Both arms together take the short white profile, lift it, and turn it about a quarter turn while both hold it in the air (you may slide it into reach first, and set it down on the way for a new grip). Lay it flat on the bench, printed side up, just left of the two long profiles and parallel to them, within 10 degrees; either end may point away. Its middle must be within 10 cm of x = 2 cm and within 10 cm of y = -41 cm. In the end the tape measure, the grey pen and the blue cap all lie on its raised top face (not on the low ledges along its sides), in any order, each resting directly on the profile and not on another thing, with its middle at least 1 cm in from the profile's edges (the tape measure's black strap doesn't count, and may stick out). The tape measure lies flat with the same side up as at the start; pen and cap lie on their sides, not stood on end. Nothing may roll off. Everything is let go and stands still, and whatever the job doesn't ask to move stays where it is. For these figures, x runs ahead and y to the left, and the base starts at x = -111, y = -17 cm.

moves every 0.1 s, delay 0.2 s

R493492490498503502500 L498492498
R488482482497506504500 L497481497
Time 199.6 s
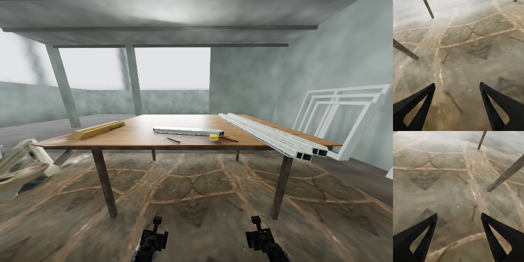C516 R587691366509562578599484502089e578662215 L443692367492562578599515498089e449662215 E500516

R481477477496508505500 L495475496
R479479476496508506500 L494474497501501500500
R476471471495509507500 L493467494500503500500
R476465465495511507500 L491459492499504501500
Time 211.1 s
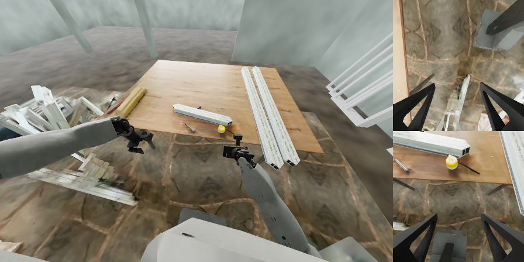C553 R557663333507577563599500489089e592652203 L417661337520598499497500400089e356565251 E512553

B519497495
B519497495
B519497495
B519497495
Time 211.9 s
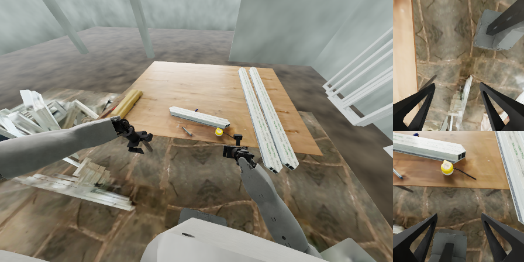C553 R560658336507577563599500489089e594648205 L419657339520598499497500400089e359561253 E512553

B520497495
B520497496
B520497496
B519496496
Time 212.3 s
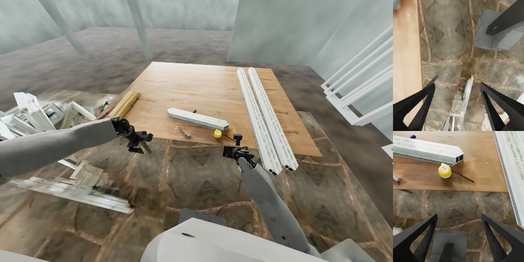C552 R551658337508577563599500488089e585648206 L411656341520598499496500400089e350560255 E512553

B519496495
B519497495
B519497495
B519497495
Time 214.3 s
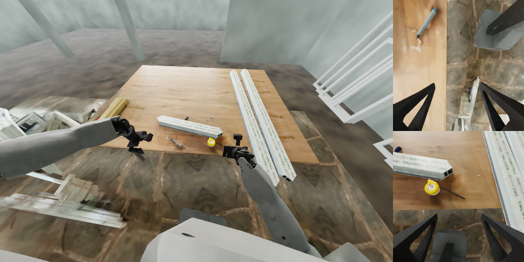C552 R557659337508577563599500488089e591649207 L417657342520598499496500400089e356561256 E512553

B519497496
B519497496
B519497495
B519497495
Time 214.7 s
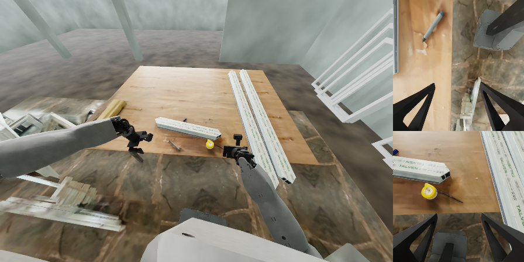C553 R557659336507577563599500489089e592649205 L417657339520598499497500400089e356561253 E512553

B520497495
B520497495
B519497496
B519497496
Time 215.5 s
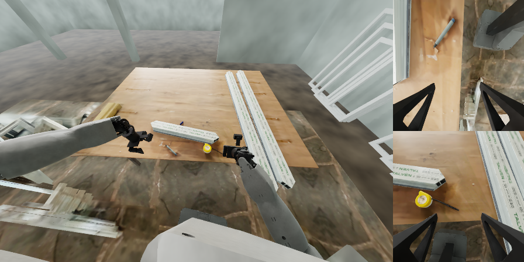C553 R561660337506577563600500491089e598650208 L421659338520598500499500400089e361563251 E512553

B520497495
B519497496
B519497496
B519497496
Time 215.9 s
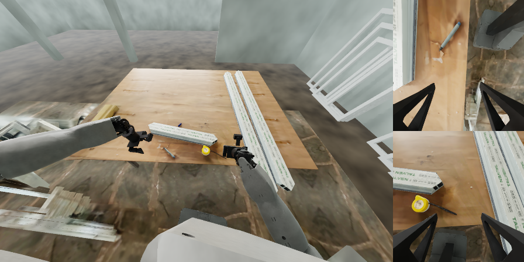C553 R555659332508577563599500489089e590649201 L415657335520598499497500400089e354561249 E512553

B519497495
B520497495
B520497495
B520497495
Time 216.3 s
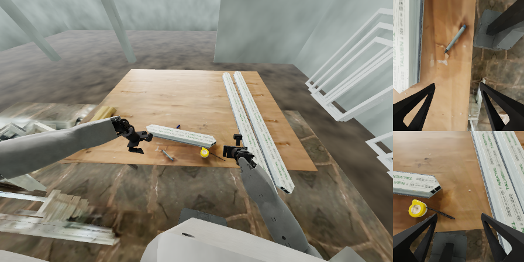C552 R559660334507577563599500489089e594650204 L419658337520598500497500400089e358562251 E512553

B519497496
B519497496
B519497495
B519497495
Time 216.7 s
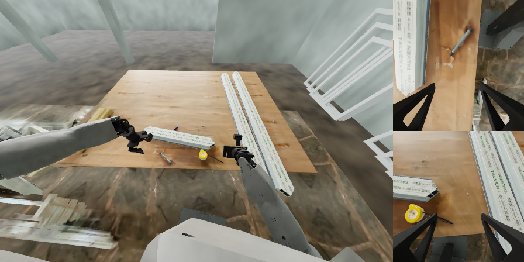C553 R557665331508577563599500488089e590654201 L416663336520598499496500400089e355567251 E512553

B519497495
B519497495
B519497496
B520497496
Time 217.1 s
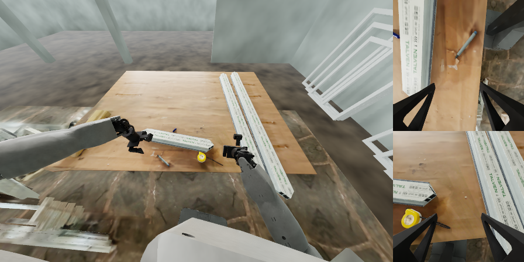C553 R553661336508577563599500488089e587651206 L413660341520598499496500400089e352564255 E512553

B520497496
B520497495
B520497495
B519497495
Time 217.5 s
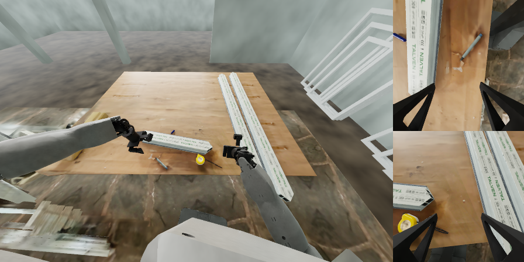C552 R561658337508577563599500489089e595648207 L421656341520598499497500400089e360560255 E512553

B519497495
B519497496
B519497496
B519497496
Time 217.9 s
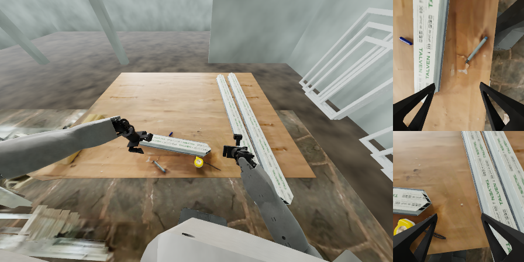C553 R557660336507577563599500490089e593650206 L417658339520598500498500400089e357562252 E512553

B520497496
B520497495
B520497495
B520497495
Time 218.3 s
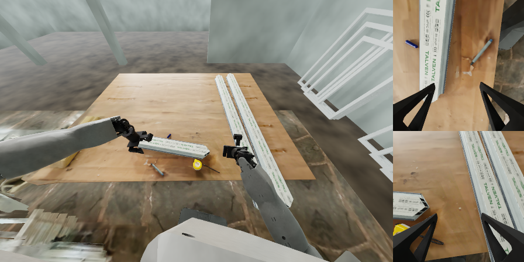C553 R558660335507577563599500489089e593649205 L418658338520598500497500400089e357562252 E512553

B519497495
B519497496
B519497496
B519497495
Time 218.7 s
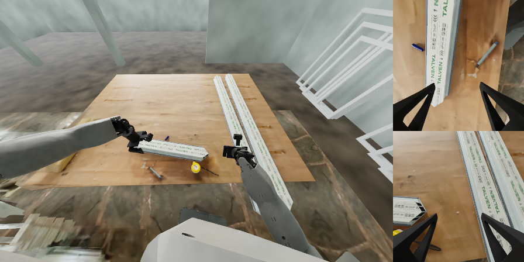C552 R558659336507577563599500489089e593648206 L418657339520598500497500400089e357561253 E512553

B520497495
B520497495
B520497495
B520497496
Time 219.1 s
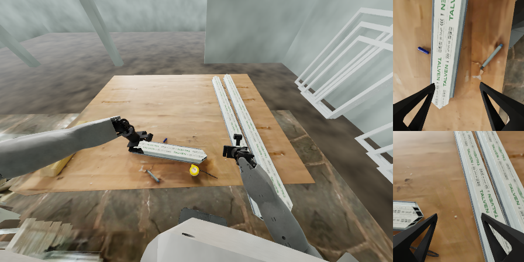C552 R557658335508577563599500489089e591648205 L417657339520598499497500400089e356561253 E512553

B519497496
B519497496
R500498500 B519497495
B514497497
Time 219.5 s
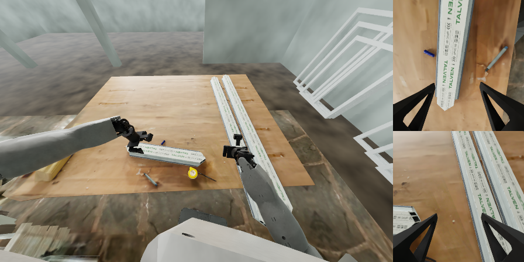C552 R557658334508577563599500489089e591648204 L416657338520598499497500400089e355561252 E512553

B510498498
B505498499
hold
hold
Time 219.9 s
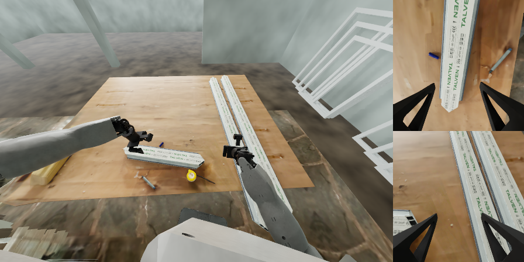C552 R553663335508577563599500488089e588653205 L413662339520598499496500400089e352566253 E512553

hold
R487500500500491500500 L499500501
R474501500500484500500 L497503502500501501500
R473501501500481500500 L496504503500502502500
R481498503501483498500 L496504503500502502500
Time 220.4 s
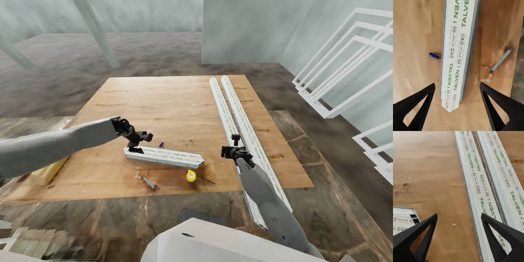C552 R543665334496578563600502504089e594650208 L412663340518598499495500400089e352567253 E512553

R479498504502482498500e543475527 L497504503500502502500
R476499503501482498500e541473531 L496504503
R478499504501482498500 L497504502500502501500
R478497506502482498500 L496504502500502502500
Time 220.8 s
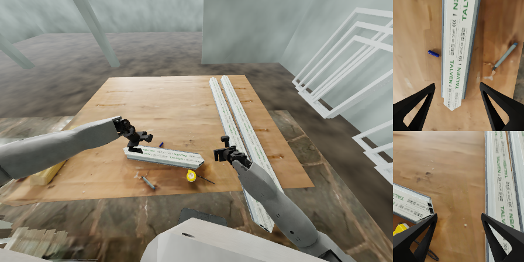C552 R532667333482577561596501527089e606645215 L411665341516599499493501400089e353570253 E512553

R477497506502482498500e527471537 L496504502500502502500
R474499503501482499500e525469541 L497505503500502501500
R472498505501480499500e522466545 L496505502500502502500
R471497507501479498500e517466548 L496505502
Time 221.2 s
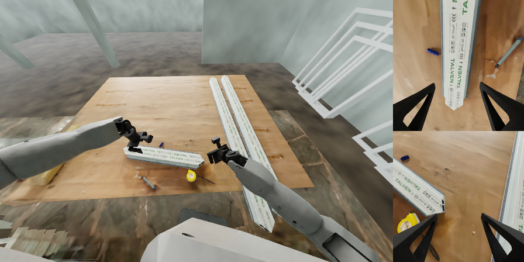C552 R519668332466577554585501552089e615635229 L408667342513599499489501401089e353574253 E512553

R468497506502478498500e511466550 L497504502500501501500
R464498505502477498500e506465552 L497505503500502502500
R462498505501476498500e501465553 L497505502
R461499506501476498500e495465554 L499505502500501501500
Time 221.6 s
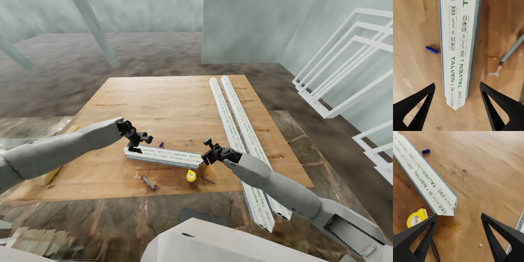C552 R510670331456577545572501569089e619628241 L407669343510599499487501401089e354576254 E512553

R457497506501475499500e489466555 L498506501500501501500
R456497505501475499500e484467554 L498506502500502501500
R457498505501477498500e480469552 L499506501
R458497505502478498500e475472548 L499506501
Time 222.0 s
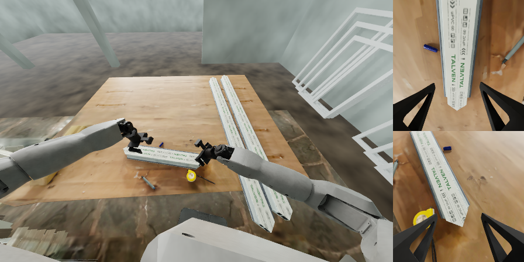C552 R497672330446578531551502586089e617619256 L406672344509600500485501401089e355579254 E512553

R459497505502480499500e472478541 L500506500
R463497506501483500500 L500506500
R479497505500491500500 L501503500
R484503504500495499500 L501503500
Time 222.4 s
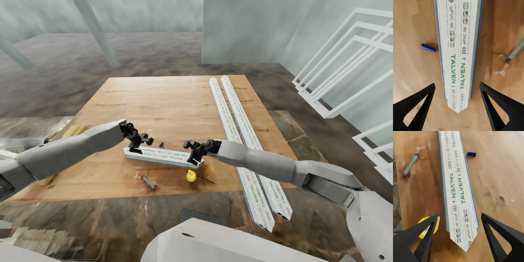C552 R481673330440578514524501597089e609611271 L406675344509600499485500401089e356581254 E512553

R485507503500495499500 L500503500
R485510501500495499500e482506504 L500504500
R486502500500496500500e486508500 L500502499
R490503502 L501504499
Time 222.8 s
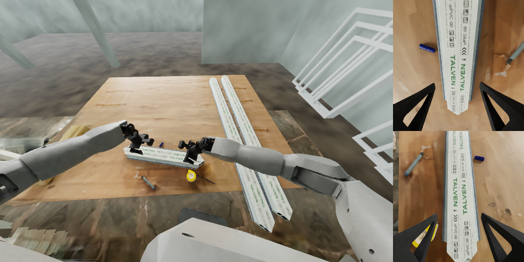C552 R475676332440579510517500599089e602611276 L406677344509600499485500401089e356583254 E512553

R493509498 L501506500
R495510498 L501507500
R494507499 L502506499
R494505500e493508495 L501505500
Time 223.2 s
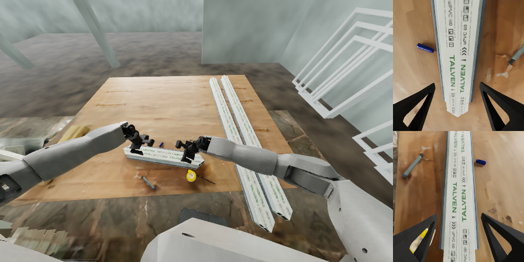C552 R472678332440579509516500599089e598613276 L406679344509600499485500401089e357585254 E512553

R495505500e493509494 L500505501
R495507497 L501505500
R496505498 L502503500
R498501499
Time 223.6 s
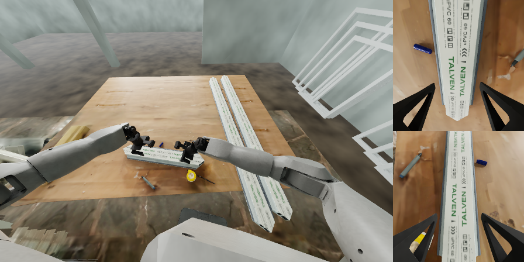C552 R470680333439579510516500599089e596615275 L406681344509600499485500401089e357586254 E512553

hold
hold
hold
R499502500 L500502501
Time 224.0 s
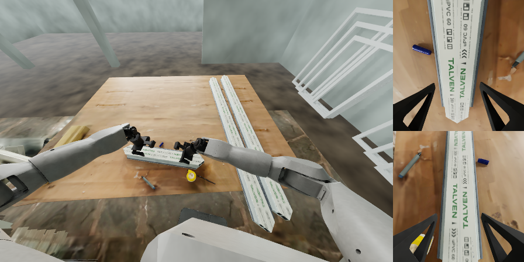C552 R470681333439579510516500599089e595616275 L406682344509600499485500401089e358587254 E512553

R497504500 L500504501
R496505500 L501504500500500501500
R494505499 L501504499
R494505500 L501504500
R494505500e492507495 L501504500
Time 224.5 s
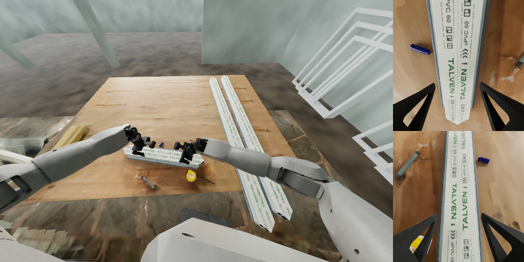C552 R469683333440579509516500599089e593617275 L406684344508600499484500401089e358589254 E512553

R494505500e493508495 L501505500
R494506498 L501505500
R494505499 L501505500
R495504501 L501505500
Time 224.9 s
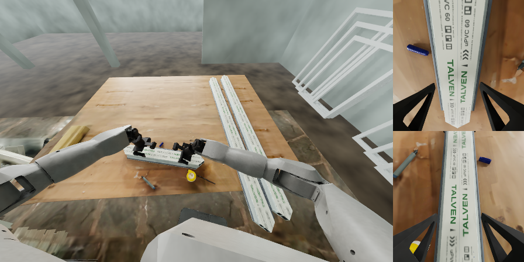C552 R467685333440579509516500599089e591619274 L406686344508600499485500401089e359591254 E512553

R495504500 L501504500
R495505500 L501504500
R495504499 L501503500
R495504499e494506495 L501503500
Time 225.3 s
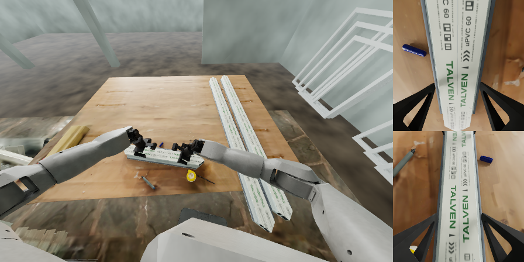C552 R465688334440579509516500599089e588621274 L407689344508600499485500401089e360593254 E512553

R495504499e493507495 L501504500
R495506499 L501504500
R495505500 L502504500
R494504501 L502505500
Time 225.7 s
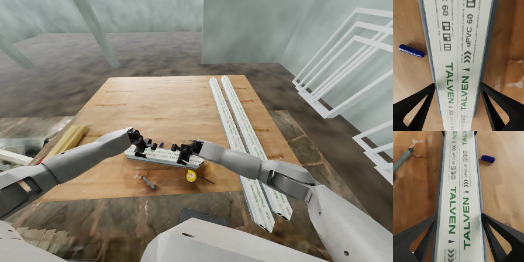C552 R464690334440579509516500599089e586622273 L407691344508600499485500401089e360594254 E512553

R494504500 L501505500
R494504499 L501504499
R497502498500500500461 L501501499500500500461
R498500499500500500461 L500499500500500500461
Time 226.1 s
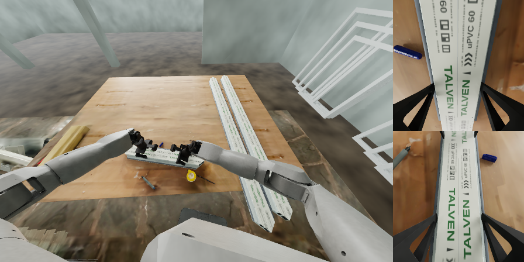C552 R462692335440579509516500599089e584623273 L407693344508600499485500401089e361595254 E512553

R500499499500500500473 L500499500500500500472
R499499499500500500473 L500499500500500500472
R499499499500500500473 L500499500500500500472
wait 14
R500488499 L500488500
R500477499 L500477500
R503466500 L501467501
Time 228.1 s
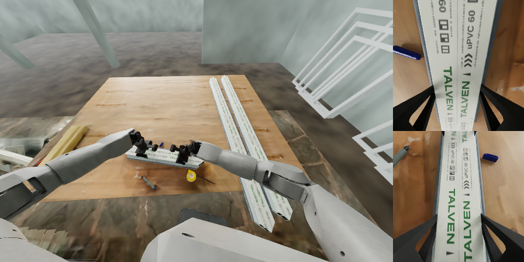C552 R461691334440580510516500599078e585623273 L407693343507600498484500401079e360594254 E512553

R504458504501501501490 L503457506500502500490
R514463506501505501490 L515460517502505499490
R522471506502509501490 L524468524502508499490
R527484502501510501490 L532480525502510499490
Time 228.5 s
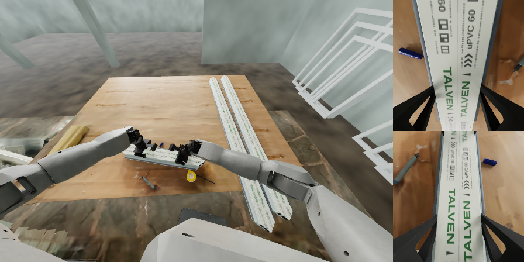C552 R464681333441580512521501598078e589623271 L410682344507600497480498402079e361593256 E512553

R529492500501511501490 L535490522501511499490
R528496498500511501490 L536494520500511498490
R528495500500511501490e523501484 L536492521500511499490
R527493502501510501490e523497488 L536490523501510499490
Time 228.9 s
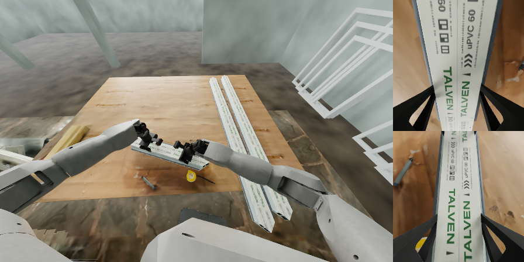C552 R474680331444580521536501593078e597625265 L422682351506600496464498407079e367600262 E512553

R527490504501510500490 L536487524501510498490
R527491505501510500490 L536487524502510498490
R524492503501511501490 L535489521501511499490
R524494501501511501490e518497487 L536492518500511499490
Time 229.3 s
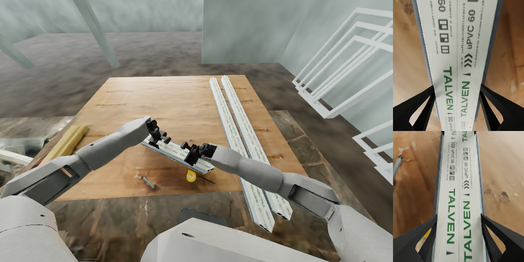C552 R483679332447580528547500588078e603627259 L434680358507600496453500412079e375607269 E512553

R524494501501510501490e519494490 L536492519500510499490
R526492504501509500490 L537490520500509499490
R525490506502510500490 L537487523501510498490
R522490505502511501490 L535486521501510499490
